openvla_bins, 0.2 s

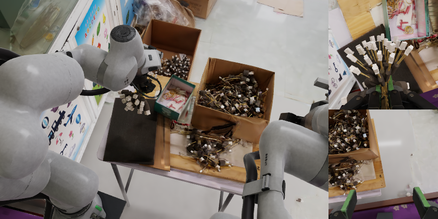R 388 51 865, 14 9 99, 94 31 -16, 91. L -85 -68 1144, 7 40 91, 85 45 -26, 12. Camera 1136, 0 -54 -84

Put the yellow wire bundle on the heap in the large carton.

128 128 128 128 128 128 255 150 119 118 127 132 138 0
